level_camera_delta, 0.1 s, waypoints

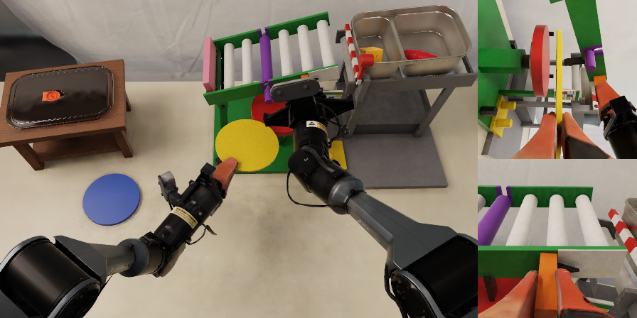R 131 606 519, 7 26 96, 95 -31 1, 15. L -19 688 392, 56 5 83, 3 -100 4, 4. Camera 849, 0 86 51, 100 0 0

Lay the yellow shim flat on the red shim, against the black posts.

R500500500500500501485 L514506521500500500496
